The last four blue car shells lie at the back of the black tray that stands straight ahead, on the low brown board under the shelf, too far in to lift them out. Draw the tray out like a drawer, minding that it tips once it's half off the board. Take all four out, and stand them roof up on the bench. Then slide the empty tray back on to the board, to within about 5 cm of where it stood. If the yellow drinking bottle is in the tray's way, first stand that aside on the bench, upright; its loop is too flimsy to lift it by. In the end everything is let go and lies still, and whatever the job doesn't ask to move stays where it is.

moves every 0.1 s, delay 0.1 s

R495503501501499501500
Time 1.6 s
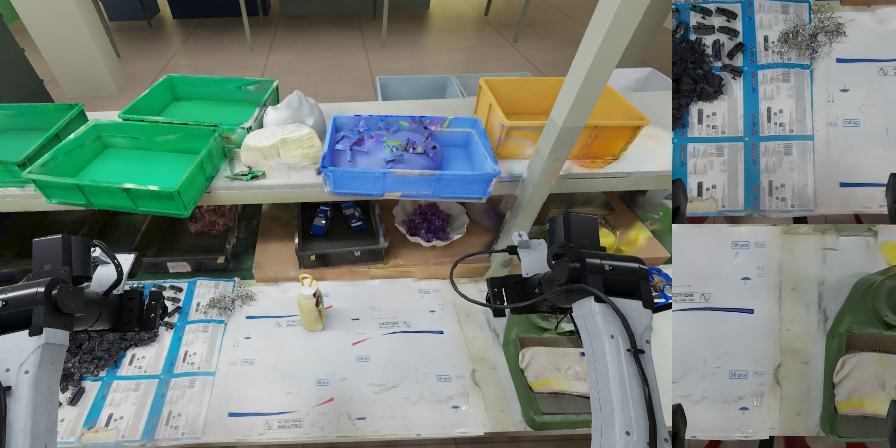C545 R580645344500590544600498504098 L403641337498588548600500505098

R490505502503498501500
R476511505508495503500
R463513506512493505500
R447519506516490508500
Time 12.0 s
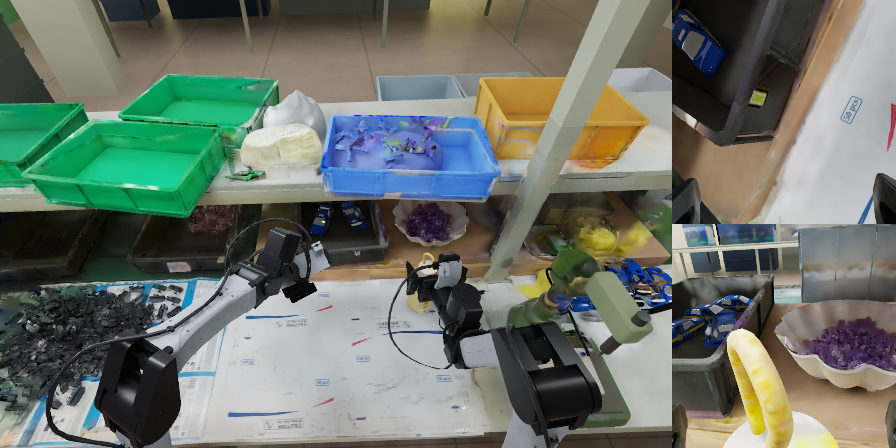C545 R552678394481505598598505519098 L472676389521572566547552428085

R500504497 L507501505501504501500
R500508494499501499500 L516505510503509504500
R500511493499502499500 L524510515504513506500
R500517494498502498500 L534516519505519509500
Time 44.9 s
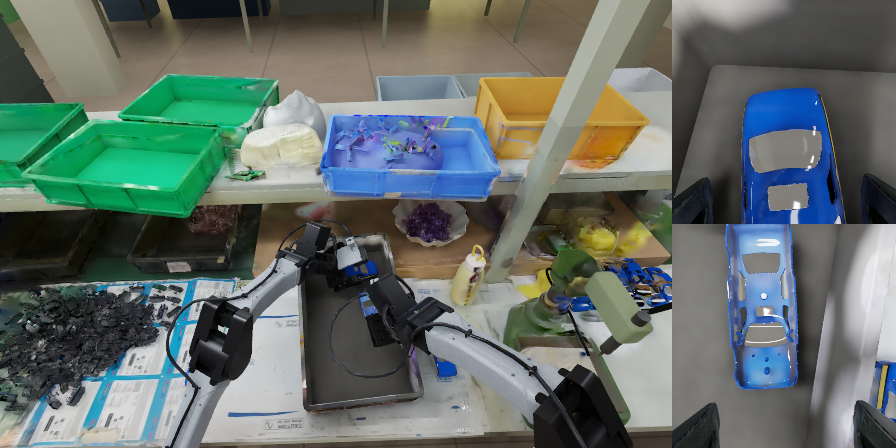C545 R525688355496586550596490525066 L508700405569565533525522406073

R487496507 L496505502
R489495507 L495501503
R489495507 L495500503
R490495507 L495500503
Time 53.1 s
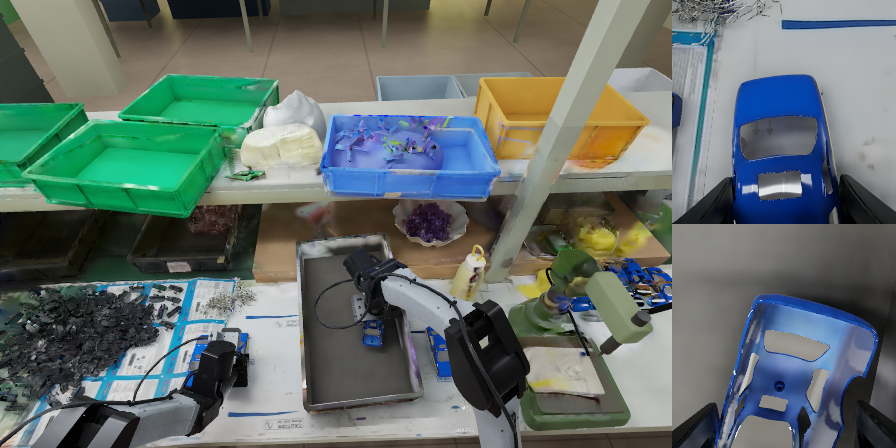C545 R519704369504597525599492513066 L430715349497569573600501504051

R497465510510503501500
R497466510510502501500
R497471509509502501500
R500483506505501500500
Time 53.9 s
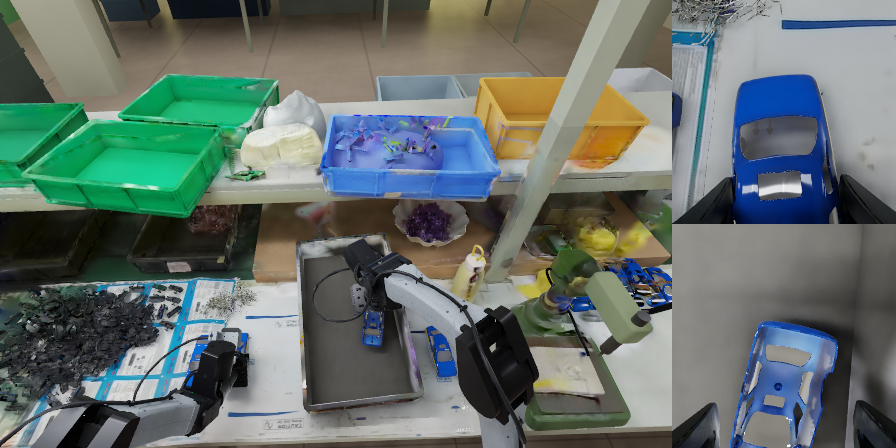C545 R519694372504594534599492510066 L430715349497569573600501504051

R500503500
R500503500
R499503500
R499503500
R500503500
R500504499
R500504499
R500505499499502500508
R500505499499504501508
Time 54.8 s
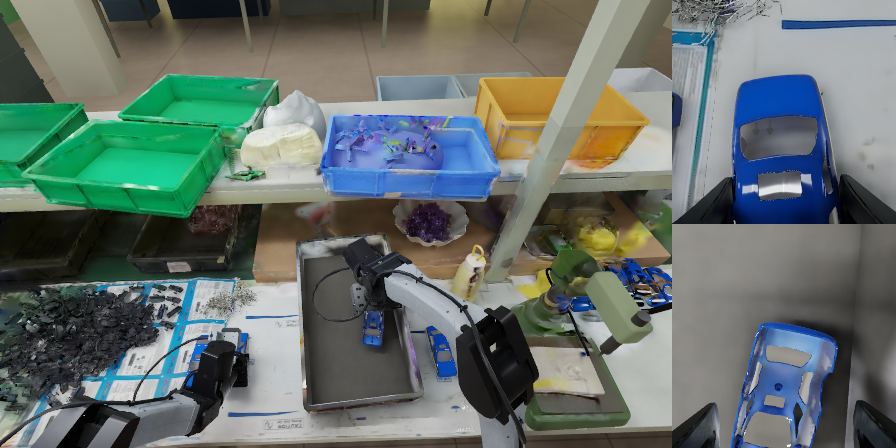C545 R519694372504594534599492510070 L430715349497569573600501504051

R501507498499510503500
R501508497499515504500
R502510497499518505500
R502511496499519505500
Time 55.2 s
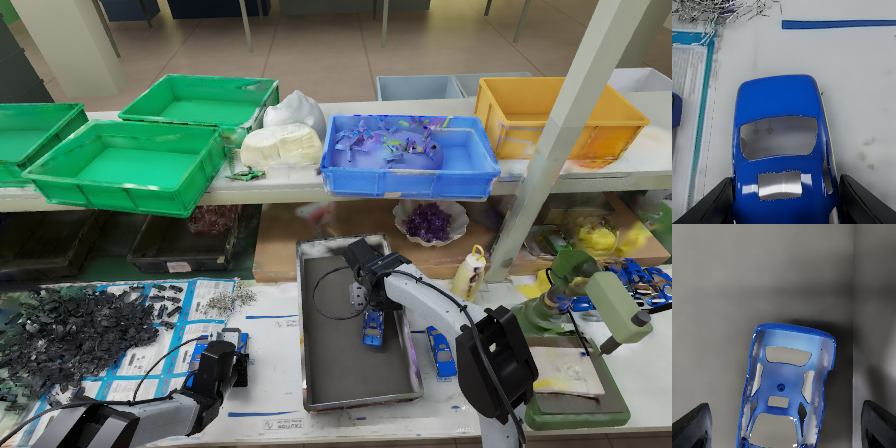C545 R518694372504594534600495501073 L430715349497569573600501504051

R503521496499514503500
R503530496499509502500
R504535494498505499500
R505534492497503498500
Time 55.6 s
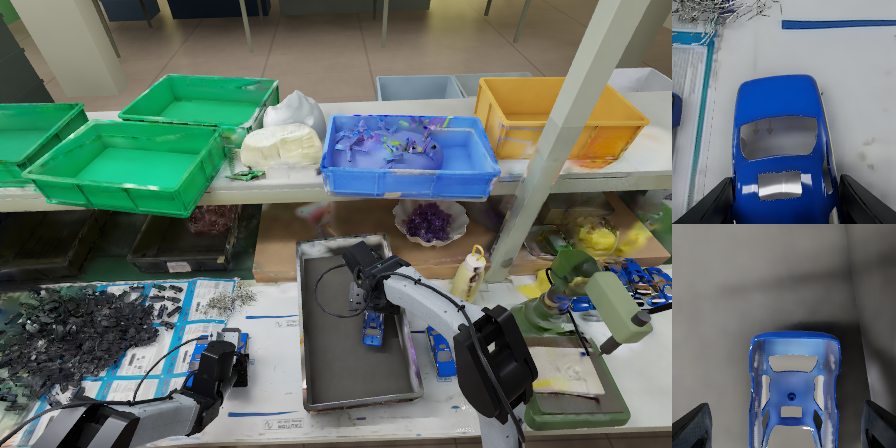C545 R518699373503594535599501488073 L430715349497569573600501504051

R505526493497502498500
R505521493498501498500
R504516494
R504514494498501498500
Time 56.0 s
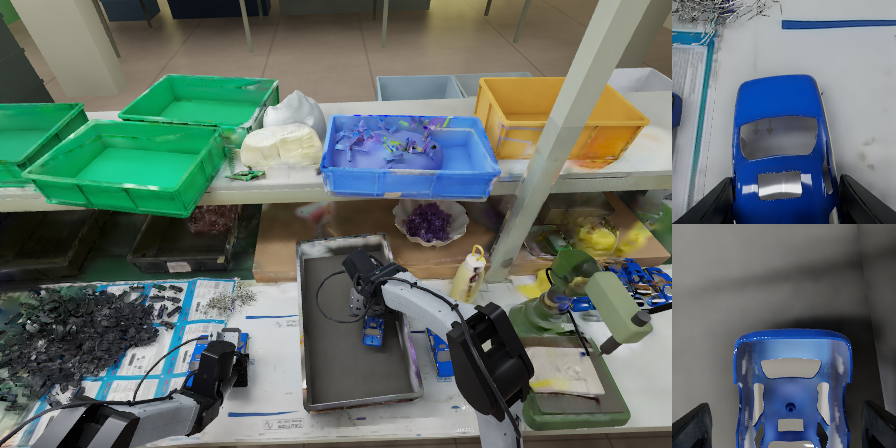C545 R518703372504594534599501487073 L430715349497569573600501504051

R504512494498501498500
R504511494498501498500
R504511494
R504511494498500498500
R503509496
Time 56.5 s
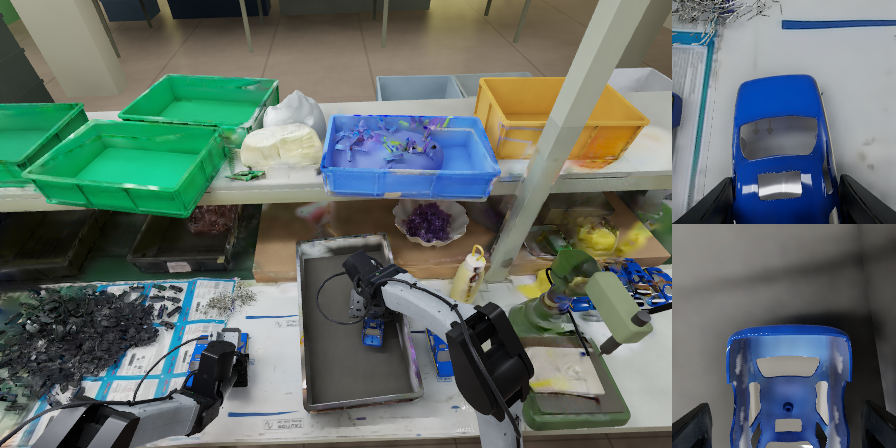C545 R519704372504594533599500487073 L430715349497569573600501504051

R502506498
R501503499
hold
hold
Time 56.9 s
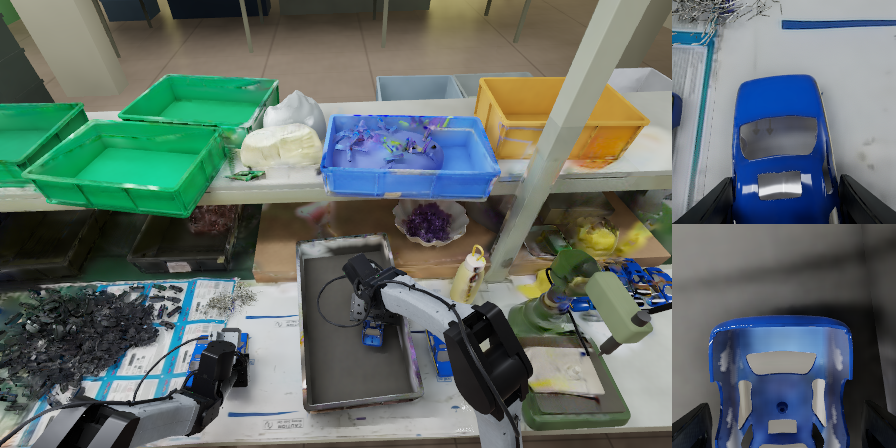C545 R519706371505595532599499487073 L430715349497569573600501504051

hold
hold
R500500500500500500460 L500500500501500500528
R500500500500500500460 L500500500501500500528
R500499500500500500460 L500500500500500500523
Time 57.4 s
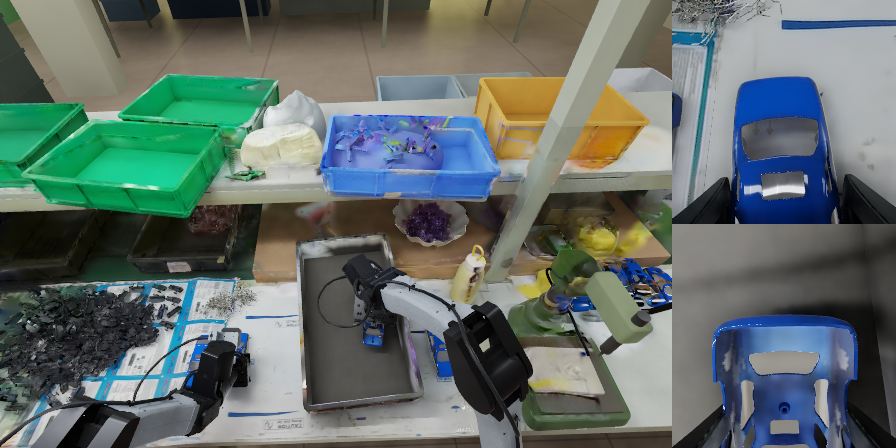C545 R519706371505594532599499487052 L430715349497568573600501504066

R500499500500500500460
R500499500500500500460
R500499500500500500460
R500494500500500501490 L500495499
R499489500500500502490 L500490499
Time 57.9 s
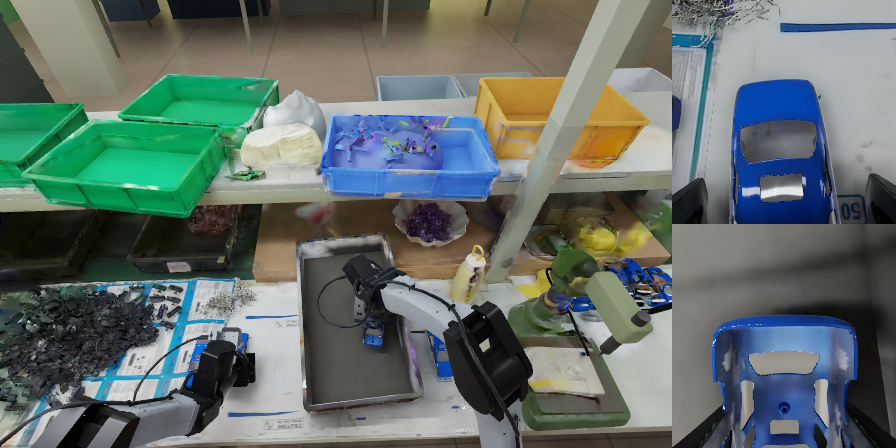C545 R519706371506594532599499487052 L430715348497569572600501503078

R498475499501500506490 L501473501
R497460499501500510490 L501459503
R491438500503499517490 L504445505501502490500
R483418503506499523490 L507438507499505480500
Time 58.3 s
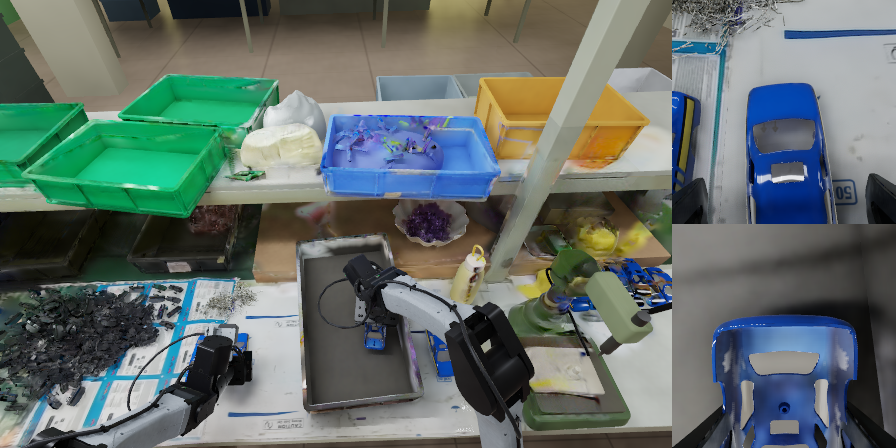C545 R520704367504596527599500488052 L430705347497571570600500504078

R479418508508500527490 L512438507497508471500
R477431506507500528490 L520441506495511465500
R479451502504499531490 L530451505493513462500
R479460501504498536490 L537459505493514460500
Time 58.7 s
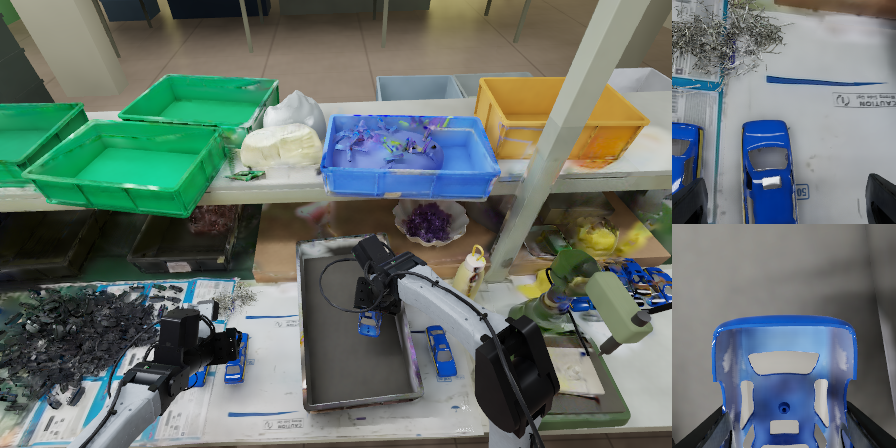C545 R514687369485593533597520488052 L430687349517572567597476501078

R481464497503497539490 L541469505491515459500
R480468491501496540490 L541478503489515459500
R477470488500495541490 L544482503488515459500
R475470486499494541490 L546481504488514458500
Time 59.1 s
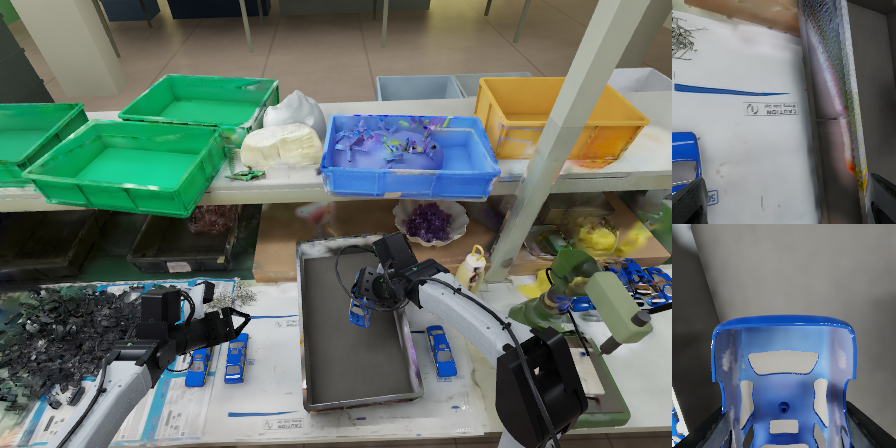C545 R509681372453579539584554491052 L439677352551563559581441493078

R475470485498494541490 L547482506488513458500
R475469485498493541490 L546484504485513459500
R476471483497493541490 L544489501483514460500
R478472483496493540490 L544494497480515462500
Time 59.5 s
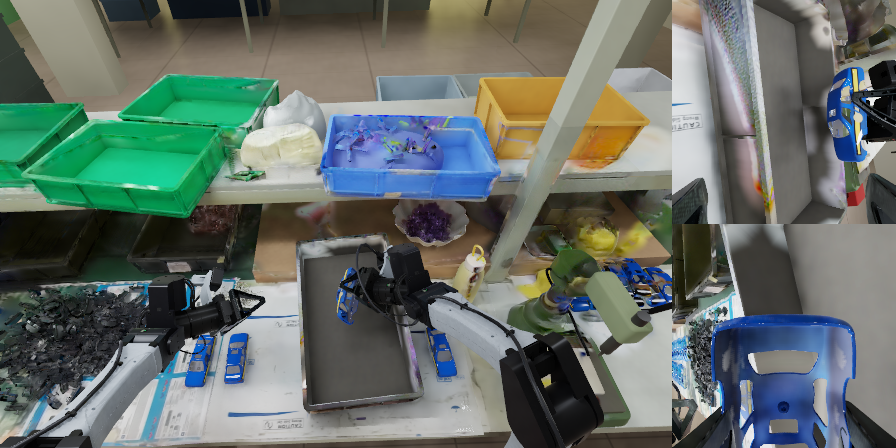C545 R499676372422546541550586499052 L453668360580534549546413484078

R481476482494492536490 L540502491476515464500
R484483484492492532490 L537510488473515467500
R487496487489492525490 L537515487471513473500
R489503489487493519490 L538519488469511479500
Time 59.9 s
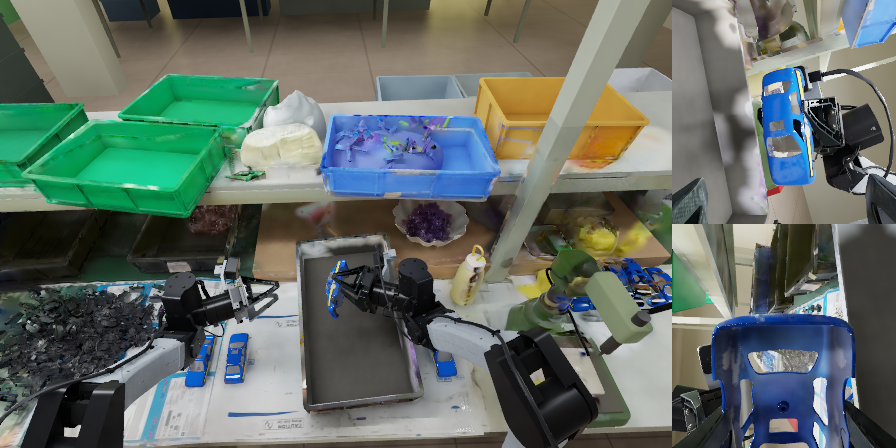C545 R494667371409512539515599505052 L465662362593503536511403480078

R491502490490494513490 L541519489472507487500
R492498491493495510490 L543519490478503494500
R495498493495496506490 L540516493485500498500
R497499494496496503490 L536514497491497499500
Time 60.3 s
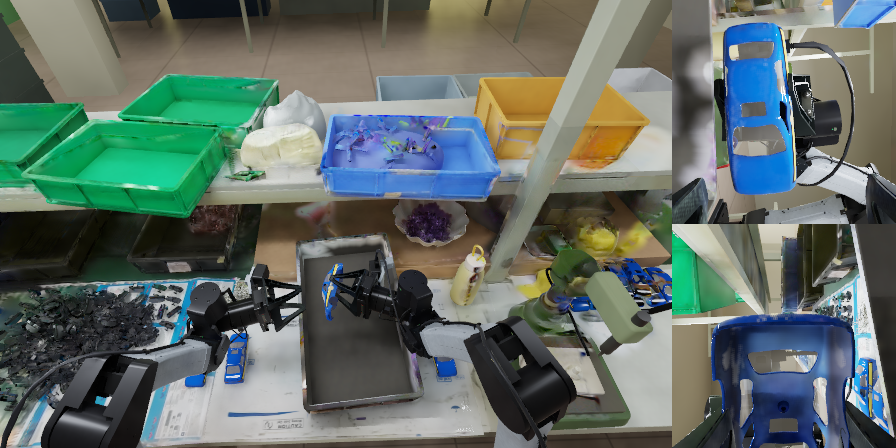C545 R492668369407503537503600498052 L480664356597499525499400497078

R498498495498496501490 L530514501493496500500
R499497495500497501490 L527512503495496500500
R499497495501497500490 L521509505497496500500
R499497496 L518507506498496500500
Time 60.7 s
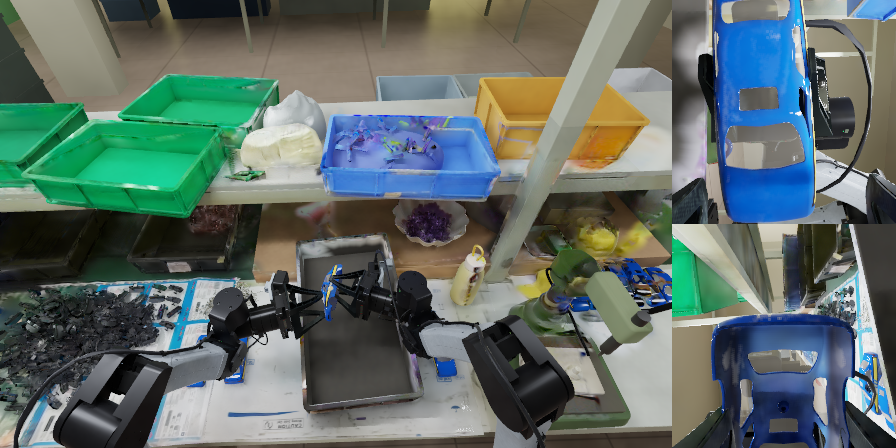C545 R492668369407503536502600496052 L488666355597500526499400501078

R499497497 L513506506498496501500
R500497498 L510506505498497501500
R500497499 L506506505498498501500
R500497499 L504506504
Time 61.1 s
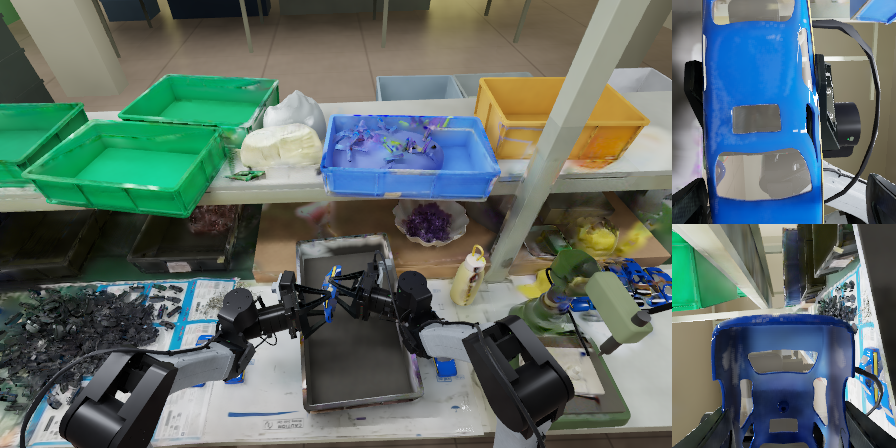C545 R491668368406503534502600496052 L492665355596500528499400501078

R500497500 L503507503
R500497500 L503508503
R500497500 L503508503
R500497500 L503508503
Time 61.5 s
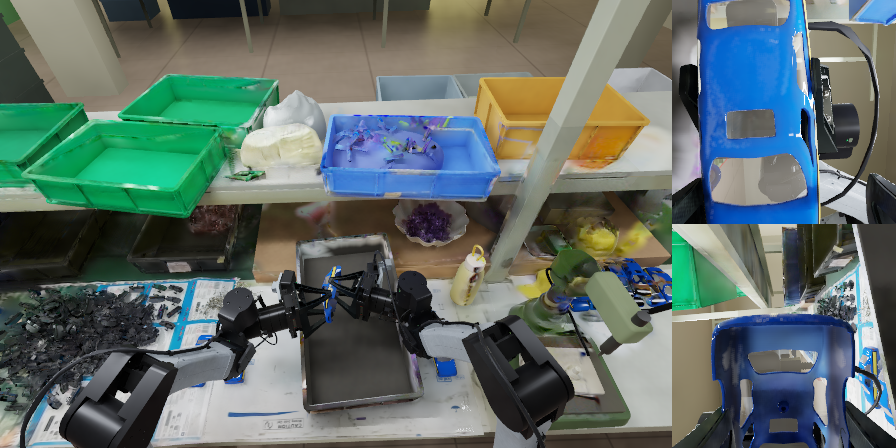C545 R491668368406503534502600496052 L492665356596500528499400502078

R500497500 L503507502
R500497500 L502504501
R500497500 L501502501
R500497500
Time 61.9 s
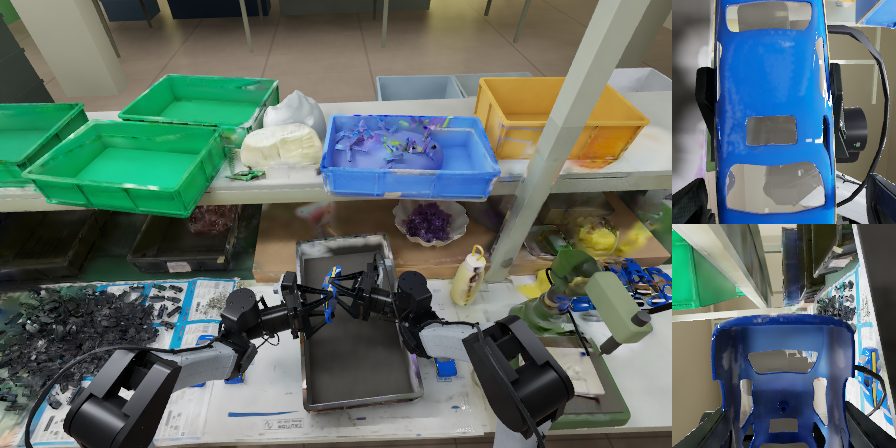C545 R491669368406503534502600496052 L493667356596501529500400503078

R501497500
R501497500
R500498500
hold
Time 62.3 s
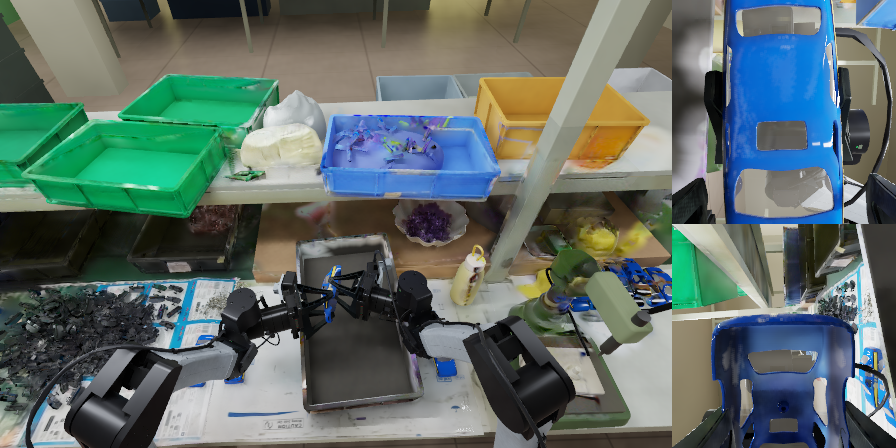C545 R491668368406503534502600497052 L493667356596501529500400503078

hold
hold
L500500500500500500460
L500500500500500500460
L500500500500500500460
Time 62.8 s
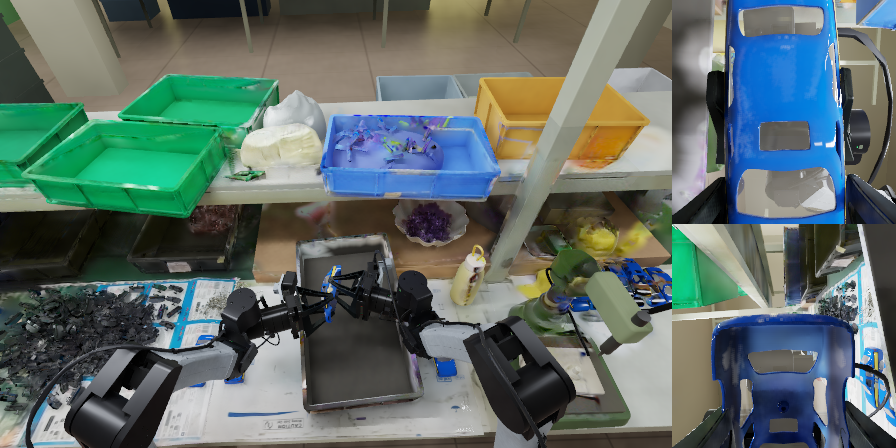C545 R491668368406503534502600497052 L493667356596501529500400503051

L500499500500500500460
L500500500500500500460
L500500500500500500460
hold
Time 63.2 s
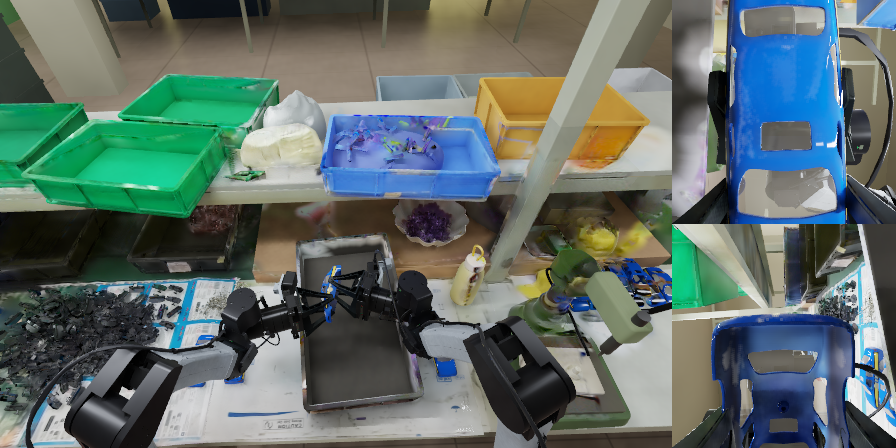C545 R491668368406503534502600497052 L493667356596501529500400503051

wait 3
R500500500500500500535
R500501500500500500535
R500500500500500500527
hold
